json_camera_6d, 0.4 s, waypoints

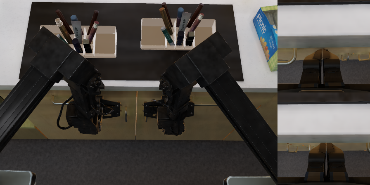R 89 23 998, 0 -34 94, 100 -1 0, 1. L -130 22 994, -1 -34 94, 100 3 2, 1. Camera 810, 2 -39 -92
{"right": {"position": [0.089, 0.023, 0.998], "rotation": [-0.009, -0.941, -0.338, 1.000, -0.008, -0.004], "gripper": 0.001}, "left": {"position": [-0.130, 0.022, 0.994], "rotation": [0.034, -0.940, -0.339, 0.999, 0.029, 0.020], "gripper": 0.001}}

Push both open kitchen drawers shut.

{"right": {"position": [0.084, 0.005, 0.998], "rotation": [0.009, -0.930, -0.367, 1.000, 0.007, 0.007], "gripper": 0.001}, "left": {"position": [-0.129, 0.001, 0.996], "rotation": [0.016, -0.928, -0.373, 1.000, 0.012, 0.013], "gripper": 0.002}}
